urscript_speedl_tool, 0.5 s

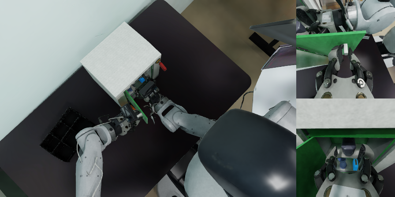R -56 1110 307, -69 0 72, 72 1 69, 66. L -41 1124 141, 72 50 48, 55 0 -83, 12. Camera 1334, 0 98 19, 100 0 0

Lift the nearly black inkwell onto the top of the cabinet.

speedl(in_tool([0.000, 0.000, 0.032, 0.00, 0.00, 0.00]), a=5) # right
rq_move(115) # right
speedl(in_tool([0.000, 0.000, 0.000, 0.00, 0.00, 0.00]), a=5) # left
rq_move(255) # left
